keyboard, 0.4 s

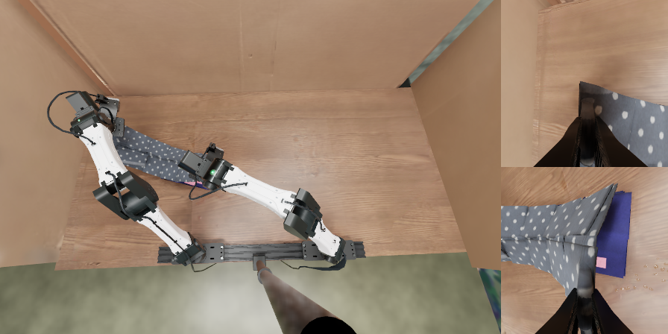R -187 773 255, -37 86 35, 86 46 -23, 12. L -532 729 425, -34 82 47, 93 36 4, 12. Camera 930, -1 94 33, 100 1 0

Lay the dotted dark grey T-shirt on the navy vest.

R> f47 s1 k1 l5 x12 L> d18 r2 s5 l2 x12
